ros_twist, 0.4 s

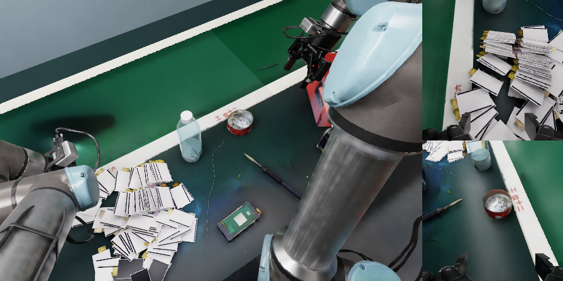R 516 -520 157, 0 49 -87, 97 -22 -12, 87. L 537 138 98, -2 -32 -95, -100 3 1, 71. Camera 144 1 768, 44 -27 -86, -53 -85 -1

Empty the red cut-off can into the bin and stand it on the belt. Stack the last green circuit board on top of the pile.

right_twist: {linear: {x: 0.042, y: 0.139, z: -0.113}, angular: {x: 0.52, y: -0.18, z: 0.27}}
right_gripper: {position: 0.088}
left_twist: {linear: {x: 0.171, y: 0.195, z: -0.041}, angular: {x: 0.00, y: -0.02, z: -0.08}}
left_gripper: {position: 0.072}
